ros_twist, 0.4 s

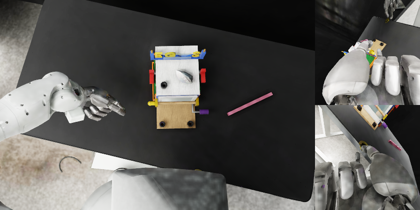R 146 -136 0, 72 65 -24, 31 1 95, 16, tips -43 -82 195, -41 -104 194, -24 -78 96, -5 -82 91, 16 -87 80. L 319 186 151, -33 -93 -18, 13 14 -98, 27, tips -45 77 196, -44 112 196, -25 77 99, -5 79 94, 14 83 85. Camera 245 48 1012, 15 4 -99, 24 -97 0

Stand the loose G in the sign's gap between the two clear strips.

right_twist: {linear: {x: 0.009, y: 0.005, z: 0.000}, angular: {x: 0.00, y: 0.00, z: 0.00}}
right_gripper: {position: 0.018}
right_thumb: {thumb_x: 0.000, thumb_y: 0.000, thumb_z: 0.000}
right_index: {index_x: 0.000, index_y: 0.000, index_z: 0.000}
right_middle: {middle_x: 0.000, middle_y: 0.000, middle_z: 0.000}
right_ring: {ring_x: 0.000, ring_y: 0.000, ring_z: 0.000}
right_little: {little_x: 0.000, little_y: 0.000, little_z: 0.000}
left_twist: {linear: {x: 0.000, y: 0.000, z: 0.000}, angular: {x: 0.00, y: 0.00, z: 0.00}}
left_gripper: {position: 0.028}
left_thumb: {thumb_x: 0.000, thumb_y: 0.000, thumb_z: 0.000}
left_index: {index_x: 0.000, index_y: 0.000, index_z: 0.000}
left_middle: {middle_x: 0.000, middle_y: 0.000, middle_z: 0.000}
left_ring: {ring_x: 0.000, ring_y: 0.000, ring_z: 0.000}
left_little: {little_x: 0.000, little_y: 0.000, little_z: 0.000}
